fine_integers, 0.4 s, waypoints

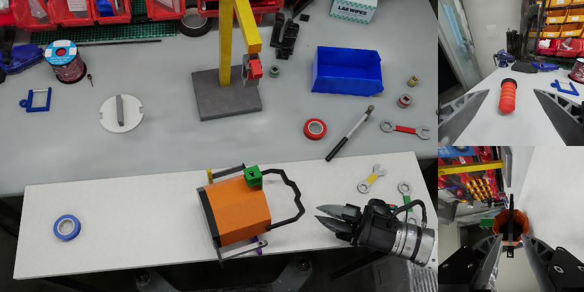R 309 -188 88, 43 89 -17, -26 -5 -96, 31. L 525 653 88, 88 36 -31, 38 -93 0, 76. Camera 94 51 899, 44 -4 -90, -8 -100 0
30865,-18817,8798,-16465,5703,-1743,3053,52529,65337,8837,-23313,-4571,-16858,7640

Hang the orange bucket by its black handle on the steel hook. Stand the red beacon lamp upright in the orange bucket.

32067,-16587,8533,-16461,5704,-1776,3026,53307,66510,5452,-23728,-4075,-16952,7640
